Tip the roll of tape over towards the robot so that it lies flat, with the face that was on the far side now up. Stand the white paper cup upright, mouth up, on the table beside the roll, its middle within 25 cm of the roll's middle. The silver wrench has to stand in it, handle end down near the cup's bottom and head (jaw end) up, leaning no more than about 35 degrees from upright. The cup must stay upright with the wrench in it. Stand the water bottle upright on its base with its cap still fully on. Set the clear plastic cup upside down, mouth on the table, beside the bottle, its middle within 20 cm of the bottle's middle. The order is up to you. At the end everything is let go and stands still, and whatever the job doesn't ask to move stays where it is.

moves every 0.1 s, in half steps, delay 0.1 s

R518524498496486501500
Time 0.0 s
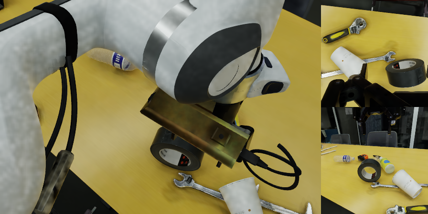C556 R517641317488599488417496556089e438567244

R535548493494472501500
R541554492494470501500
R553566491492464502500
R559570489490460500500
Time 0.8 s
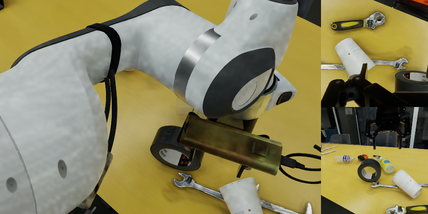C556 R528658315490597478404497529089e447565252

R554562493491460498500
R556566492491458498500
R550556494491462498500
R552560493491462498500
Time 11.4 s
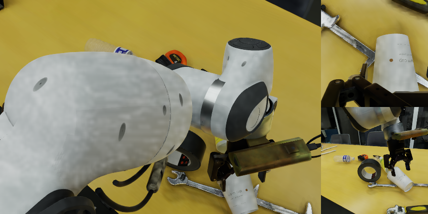C556 R546693319507593464403499477089e466568272

R501562498
R504538499506500499460
R504522501506500499460
R504512501506500499460
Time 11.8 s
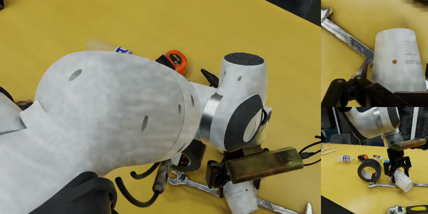C556 R546698318507593464403498477077e468569275

R503508503506500499460
R503508503506500499460
R502508501506500499460
R502508501506500499460
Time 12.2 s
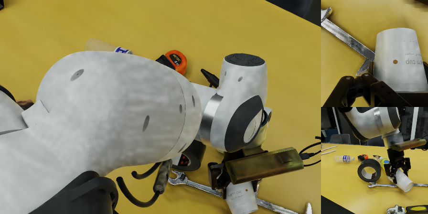C556 R547698318507593464403499477071e468569275

R500508500
R498508500
R496508499
R496508499
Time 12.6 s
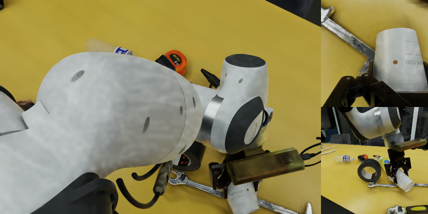C556 R547698319508594466403500477071e468569275

R487472507
R477438516
R477438516
R476444512
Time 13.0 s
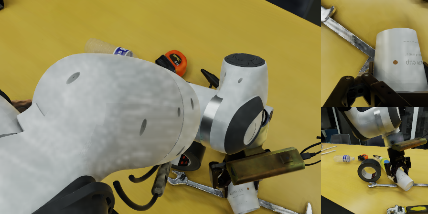C556 R547695320510594467403502476071e466568273

R477460506
R478474501497500505490
R482482500497500505490
R487490499
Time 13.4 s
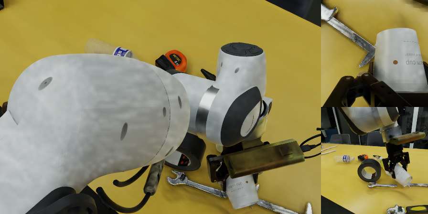C556 R545691321509594467403501477071e464568271

R495494497
hold
hold
hold
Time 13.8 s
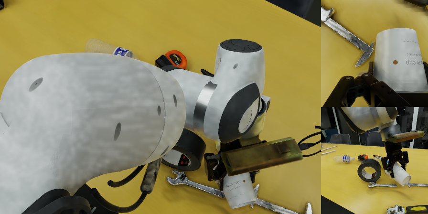C556 R544690321508594467403500477071e464567271

hold
hold
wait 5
R495468520509514502490
R487434538517528504490
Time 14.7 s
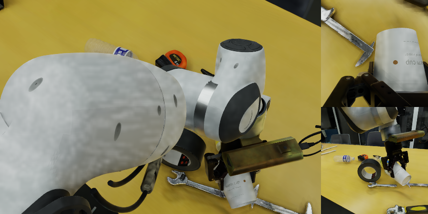C556 R544689322506595468402499479071e463567270

R480408552525538502490
R473394556529544501490
R466400554531546499490
R459410551530546497490
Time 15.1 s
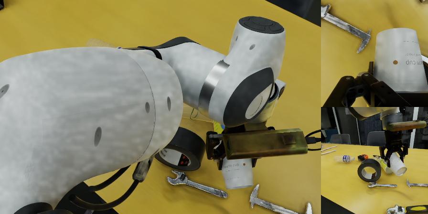C556 R541675331499599483400499499071e459566266

R454424548530548495490
R452434547530548495490
R451444545529548493490
R451452543531548490490
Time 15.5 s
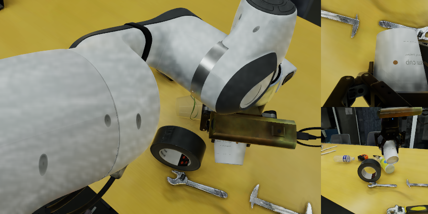C556 R536664339498600498402498522071e454565259

R450462541532550486490
R450470539531550484490
R448476538531550482490
R447480536531550482490
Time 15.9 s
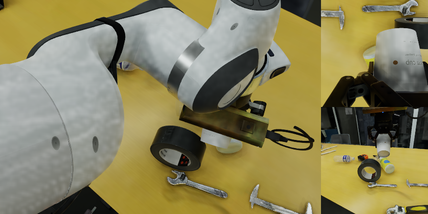C556 R530658346505599512410499544071e447565253

R447486534532550480490
R448490529532550478490
R449496525529550476490
R451498520527550475490
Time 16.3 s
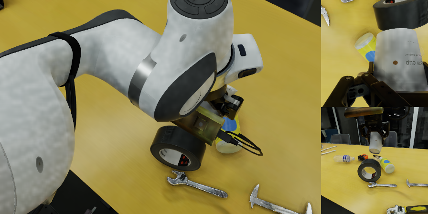C556 R524656352516596523421498561071e440566248

R457500517524550473490
R460502514523550469490
R462506512523548468490
R462508512520548466490
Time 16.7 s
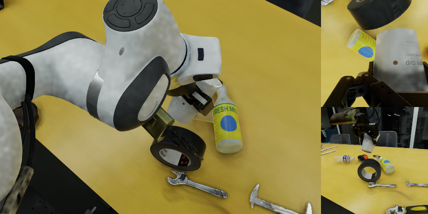C556 R516655358532591528437498578071e430568246

R461510510518548465490
R463512509518550465490
R463514509518548463490
R465518509515548461490
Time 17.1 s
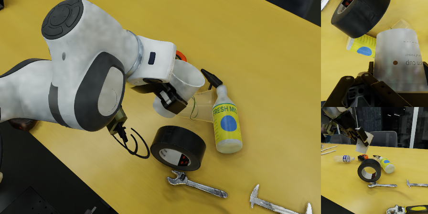C556 R507658362552582524460499592071e416572251

R467522506513548460490
R468526506512548458490
R467536502508548459490
R465542500506548457490
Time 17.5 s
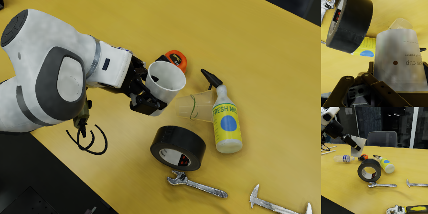C556 R499665365568572514481499598071e402580259

R467550500504546458490
R469558499503542460490
R475554500502536465490
R478558501501532469490
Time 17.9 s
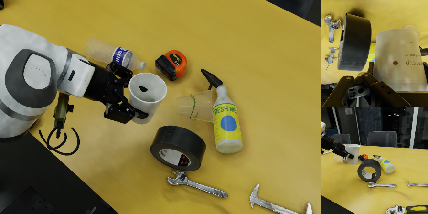C556 R493674364579561500499501600071e393588267

R476560504501530471490
R477558506502528475490
R483548506502522477490
R492540508501516481490
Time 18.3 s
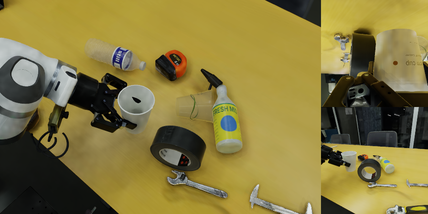C556 R488684363584553489513501599071e387596275

R500534508502510485490
R504530507501506489490
R504526507502506491490
R504522507502504493490
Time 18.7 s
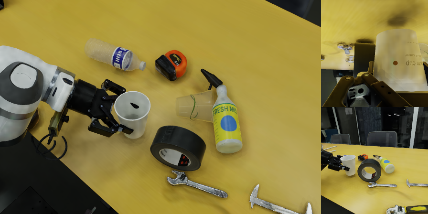C556 R487689363585550485517501599071e384601279

R502520508502504493490
R502516508502502493490
R502516508502502493490
R504516507502502493490
